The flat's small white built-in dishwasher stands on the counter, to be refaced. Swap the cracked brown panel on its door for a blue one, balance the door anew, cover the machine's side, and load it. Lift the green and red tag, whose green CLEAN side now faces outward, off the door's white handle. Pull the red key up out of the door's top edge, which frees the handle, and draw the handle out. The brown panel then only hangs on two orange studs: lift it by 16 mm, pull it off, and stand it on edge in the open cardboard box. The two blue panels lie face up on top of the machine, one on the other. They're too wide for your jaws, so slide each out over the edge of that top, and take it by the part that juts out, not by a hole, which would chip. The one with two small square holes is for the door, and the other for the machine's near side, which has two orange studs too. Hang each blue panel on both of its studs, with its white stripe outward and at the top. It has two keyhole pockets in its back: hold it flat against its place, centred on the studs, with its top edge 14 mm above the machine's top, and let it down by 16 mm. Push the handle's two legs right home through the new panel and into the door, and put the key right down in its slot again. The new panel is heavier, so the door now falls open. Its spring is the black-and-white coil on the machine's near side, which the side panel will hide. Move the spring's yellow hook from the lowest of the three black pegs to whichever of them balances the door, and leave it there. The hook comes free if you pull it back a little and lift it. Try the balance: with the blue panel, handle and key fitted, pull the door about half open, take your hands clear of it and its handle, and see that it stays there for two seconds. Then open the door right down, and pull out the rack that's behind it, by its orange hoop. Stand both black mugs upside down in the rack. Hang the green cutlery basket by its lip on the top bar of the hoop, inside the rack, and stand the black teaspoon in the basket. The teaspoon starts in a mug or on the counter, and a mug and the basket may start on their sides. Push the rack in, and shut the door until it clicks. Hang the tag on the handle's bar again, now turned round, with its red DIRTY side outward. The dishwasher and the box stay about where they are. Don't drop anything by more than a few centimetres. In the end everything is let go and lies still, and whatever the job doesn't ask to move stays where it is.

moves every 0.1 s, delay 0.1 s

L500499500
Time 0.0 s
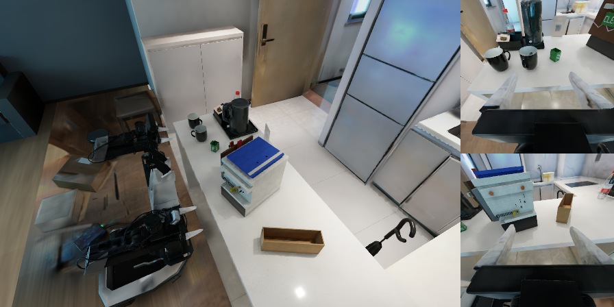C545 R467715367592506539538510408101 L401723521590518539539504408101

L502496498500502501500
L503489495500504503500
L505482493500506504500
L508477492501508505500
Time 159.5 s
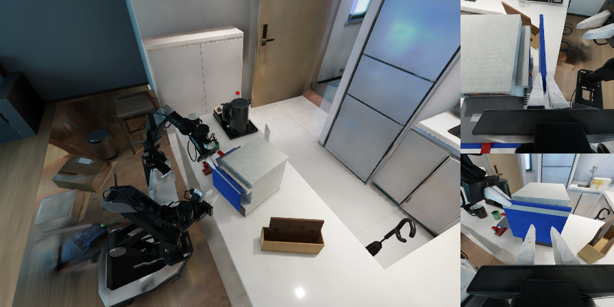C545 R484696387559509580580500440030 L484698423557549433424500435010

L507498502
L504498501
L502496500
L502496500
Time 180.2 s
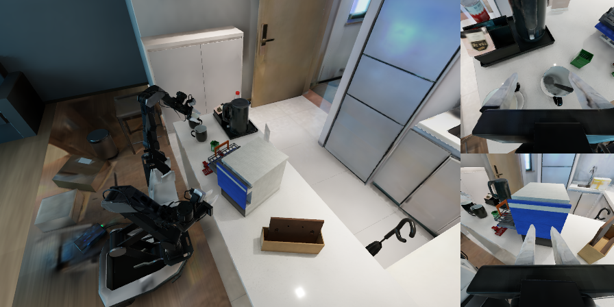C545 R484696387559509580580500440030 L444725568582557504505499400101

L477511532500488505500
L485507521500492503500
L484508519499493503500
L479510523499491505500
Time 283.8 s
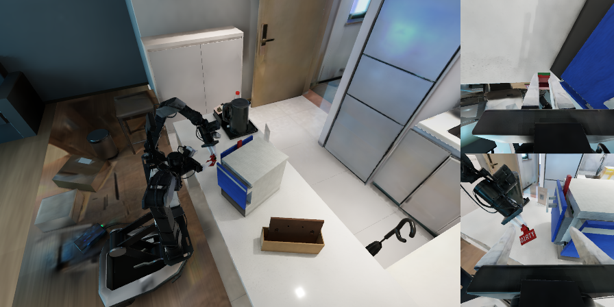C545 R466699445564518574576500435101 L476735482537582457573446458022

L512480502502513485490
L512480503502513485490
L512480503503513484490
L512479503503512484490
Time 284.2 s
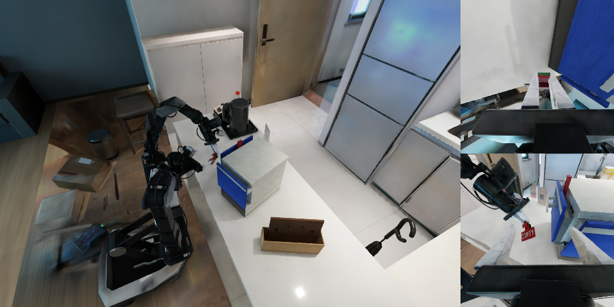C545 R466699445564518574576500435101 L480730482542577451551436442022

L511479503503512485490
L511478504504512484490
L511479504504512484490
L510479503504511484490
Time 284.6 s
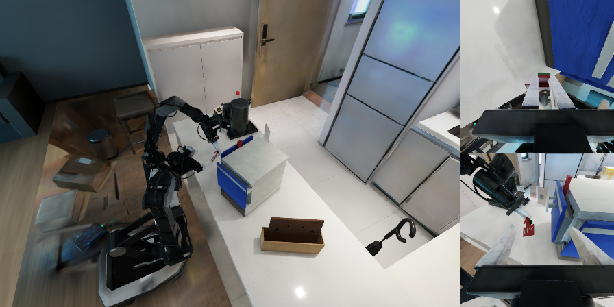C545 R466699445564518574576500435101 L484725481546571446522432430022

L510478504504511484490
L508478504504511483490
L509477505504511483490
L508478504505510483490
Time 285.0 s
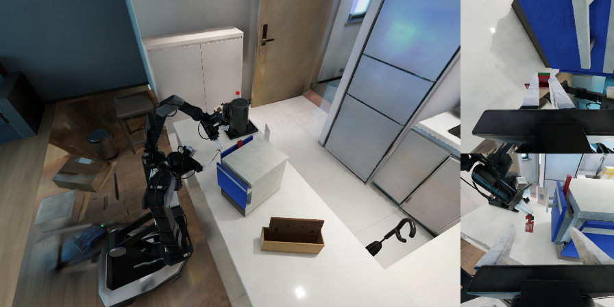C545 R466699445564518574576500435101 L486720481550565443498435424022

L508479504505510484490
L507479504505510483490
L507478505506510483490
L506478505506510483490
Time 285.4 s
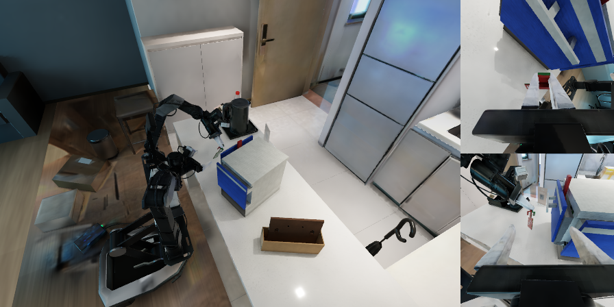C545 R466699445564518574576500435101 L489715481553559439472444422022

L506477505506510483490
L506478506506509483490
L506477505506508483490
L505477505506508482490
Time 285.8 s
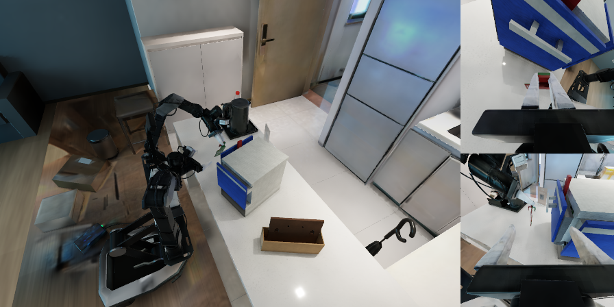C545 R466699445564518574576500435101 L491710482555553436450460423022

L505476505506509482490
L504477506506509482490
L504478506507508482490
L505479505507507483490
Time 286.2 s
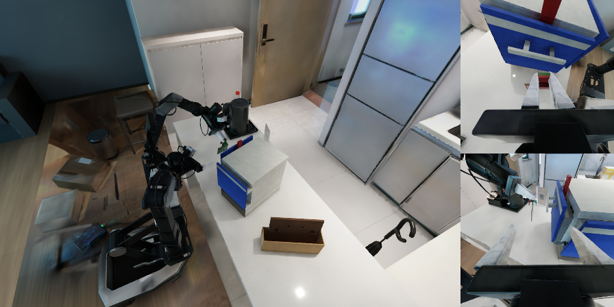C545 R466699445564518574576500435101 L492704482557547433432481429022

L505477503506507483490
L506482500504504488490
L507489498501501495490
L506492496
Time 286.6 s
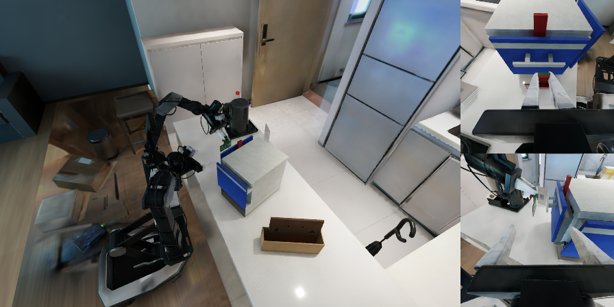C545 R466699445564518574576500435101 L494699482559542431425498434022

L506494495
L505494494
L505494495500500498490
L504494495
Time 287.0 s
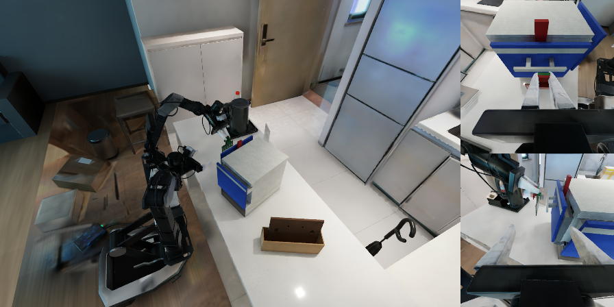C545 R466699445564518574576500435101 L496699479559541430424499435022

L503494497
L502493499
L501493501
L500494501
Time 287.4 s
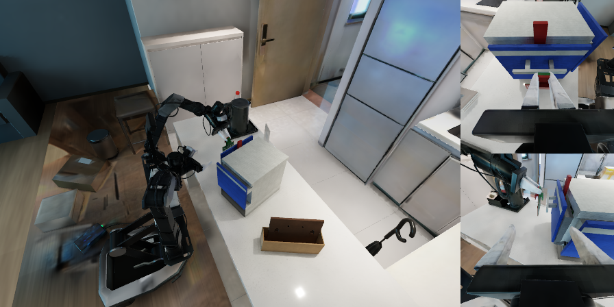C545 R466699445564518574576500435101 L497699478559541430424499435022

L500494501
L500494502
L500495501
L500497501
L500498501
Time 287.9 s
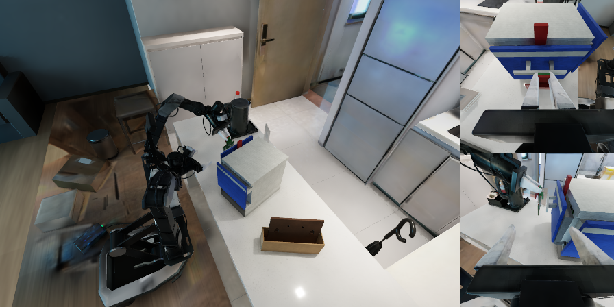C545 R466699445564518574576500435101 L498698478559540430424499435022

L500497501
L500498501
hold
hold
hold
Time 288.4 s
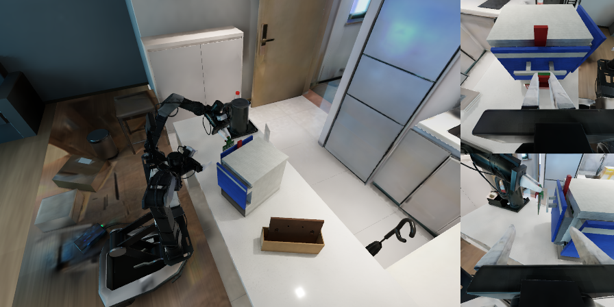C545 R466699445564518574576500435101 L497698478560540430424500435022

hold
L502501498
L504501496
L506501495
L505503494
L505504494
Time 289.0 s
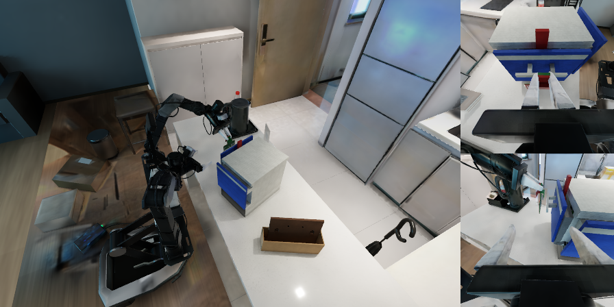C545 R466699445564518574576500435101 L499697478560540431424500434022

L505504493
L506503493501500500490
L505503494
L504503493
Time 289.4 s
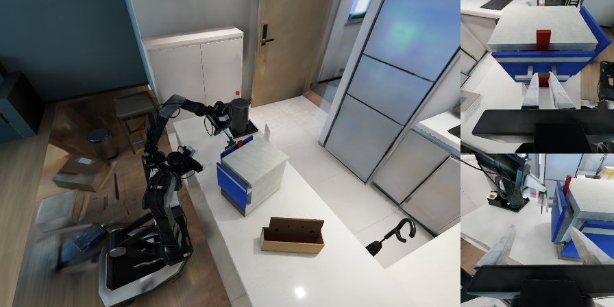C545 R466699445564518574576500435101 L501697476561540431425501434022

L505503493
L506504492
L505504494
L502507496
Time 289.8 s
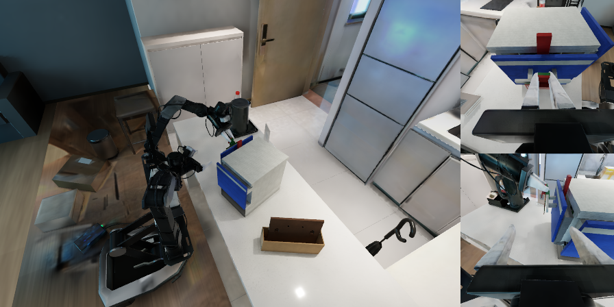C545 R466699445564518574576500435101 L503697475561540431425501434022

L501508498
L501510498
L500509498
L500510498
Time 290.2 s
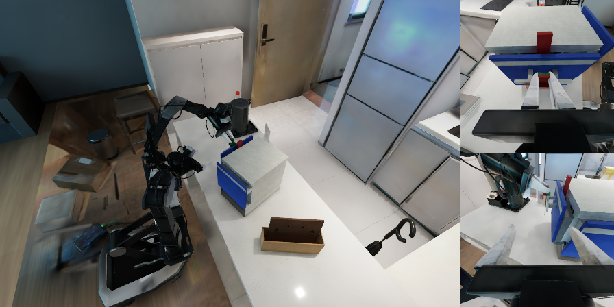C545 R466699445564518574576500435101 L503699474561540431425501434022

L500511498
L500512498
L500509499
L500509499
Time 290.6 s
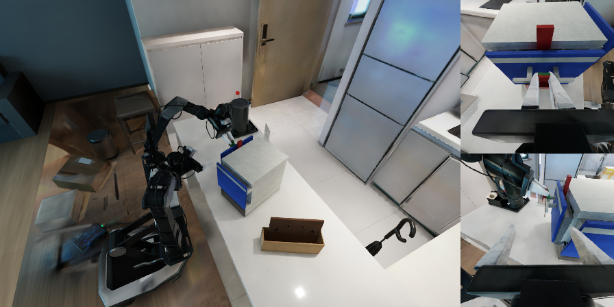C545 R466699445564518574576500435101 L503701474561540431425501434022

L500510499
L500512499
L500509499
L500507499
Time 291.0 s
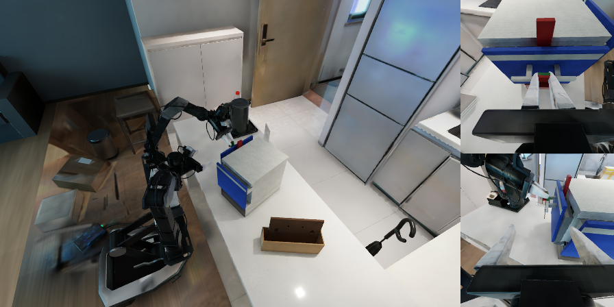C545 R466699445564518574576500435101 L503703474561540431425501434022

L500505499
L500505499
L500505499
L500505499
L500505499
L499505499
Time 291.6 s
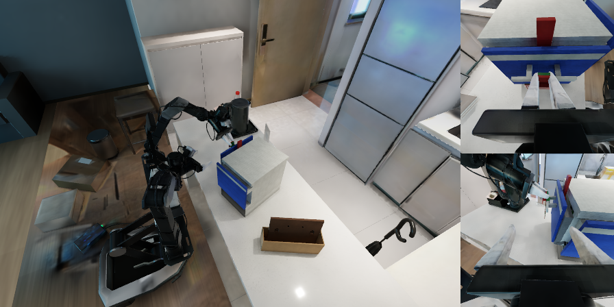C545 R466699445564518574576500435101 L503703474561539431425502434022

L499505499
L499504499
L499504499
L499504499
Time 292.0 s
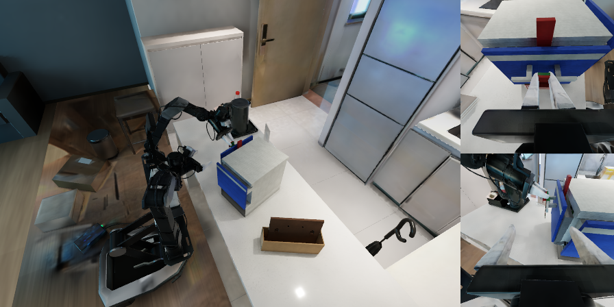C545 R466699445564518574576500435101 L503703474561539431425502434022

L499504499
L499504499
L499504500
L500500500500500500490
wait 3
L500499500
L500498500
L500498500500500500529
L500498500500500500529
L501496500500500499524
L502490502500500497506
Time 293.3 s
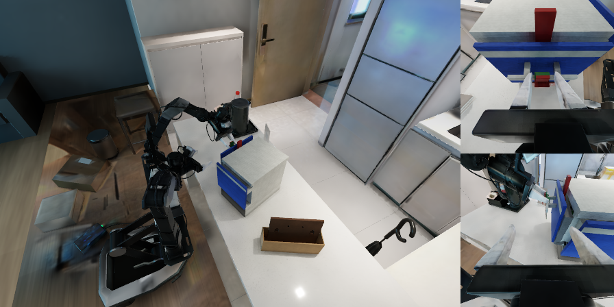C545 R466699445564518574576500435101 L503706473559541431424499435047

L502490502500500497500
L501491502
L501494502
L491490511
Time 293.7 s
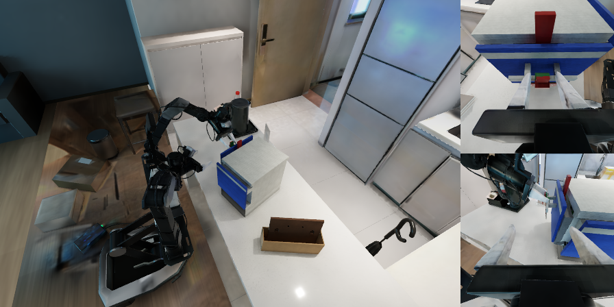C545 R466699445564518574576500435101 L503705473560541431424500435050

L481485521
L482487522
L479492520
L476498517
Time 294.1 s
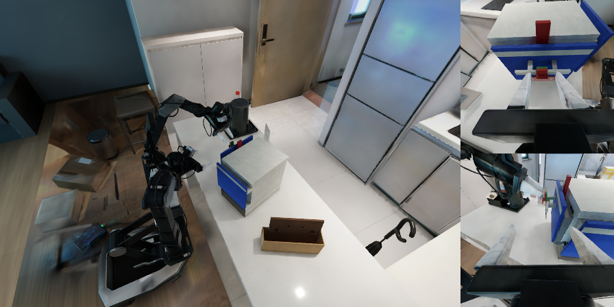C545 R466699445564518574576500435101 L498700479561539431424503435050

L476499517
L486497511
L488499509
L488500508
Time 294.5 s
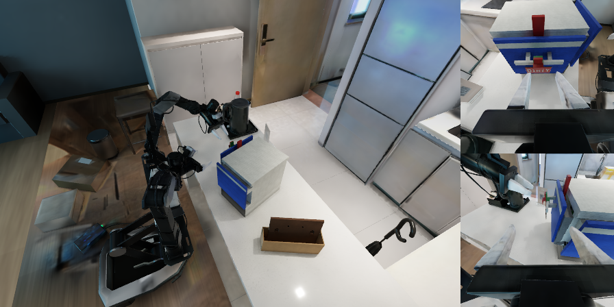C545 R466699445564518574576500435101 L491699484561540431424503434050

L487500509
L489499507
L491500506
L492500506
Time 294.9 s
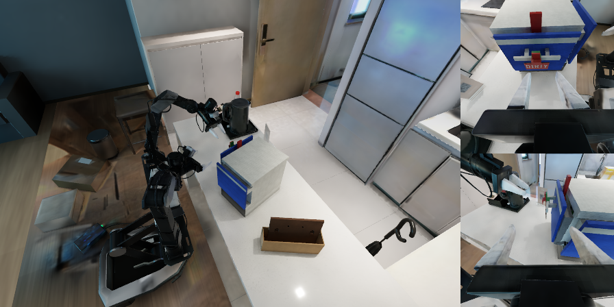C545 R466699445564518574576500435101 L487698487561540431424502434050

L492500506
L492500505
L493500505
L495501503
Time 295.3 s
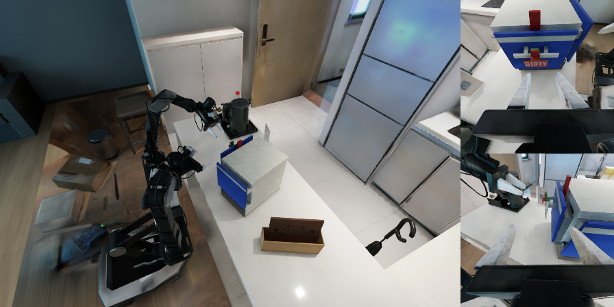C545 R466699445564518574576500435101 L484698488561540431425502434050

L498501502
L499501501
hold
hold
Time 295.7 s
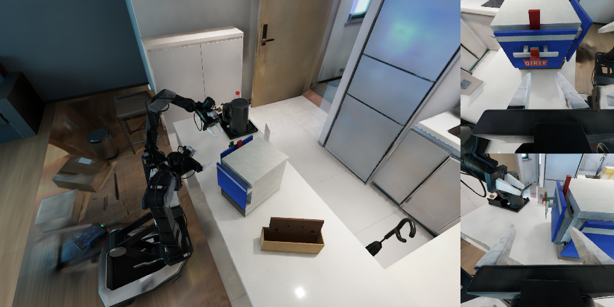C545 R466699445564518574576500435101 L484698489561540431425502434050

hold
hold
hold
hold
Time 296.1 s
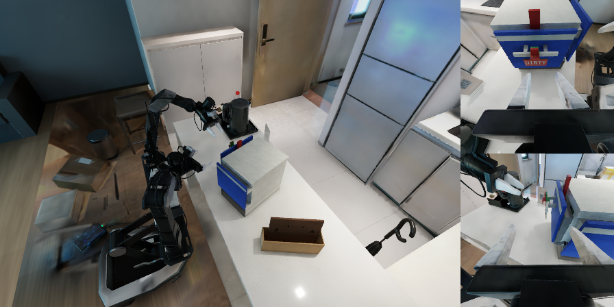C545 R466699445564518574576500435101 L484698489561540431425502434050

hold
hold
hold
hold
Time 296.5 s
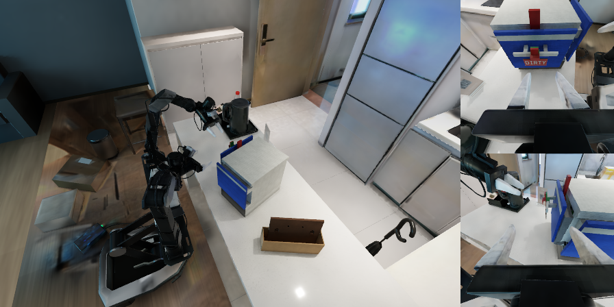C545 R466699445564518574576500435101 L484698489561540431425502434050

hold
hold
hold
hold
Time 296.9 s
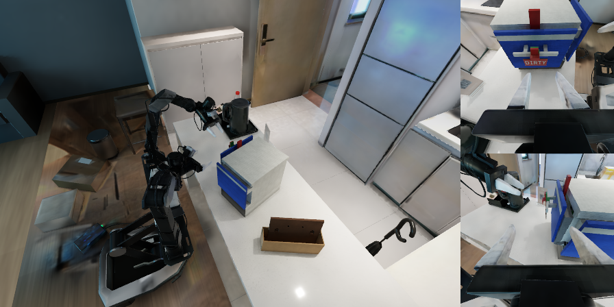C545 R466699445564518574576500435101 L484698489561540431425502434050

done
